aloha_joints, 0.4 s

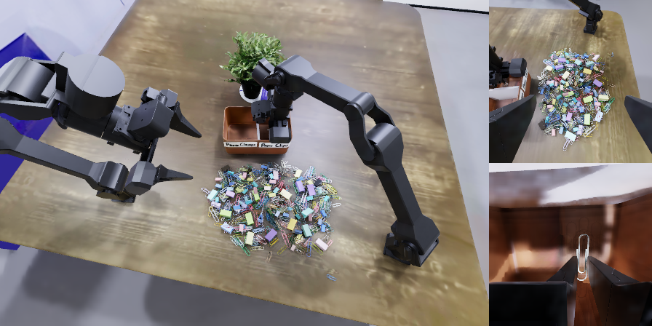R joints -24 143 130 -75 0 -50, 304 -14 41, 3 3 -100, 98 20 3, 7. L joints -1 52 67 -55 -1 1, 30 138 292, 10 -77 -64, -99 -11 -2, 86. Camera -152 -6 675, 43 10 -90, 20 -98 -1
[-0.015, 0.912, 1.178, -0.955, -0.017, 0.010, 1.00, -0.412, 2.491, 2.274, -1.311, 0.003, -0.866, 0.08]

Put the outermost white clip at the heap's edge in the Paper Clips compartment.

[-0.015, 0.912, 1.178, -0.955, -0.017, 0.010, 1.00, -0.414, 2.491, 2.263, -1.305, 0.003, -0.867, 0.21]
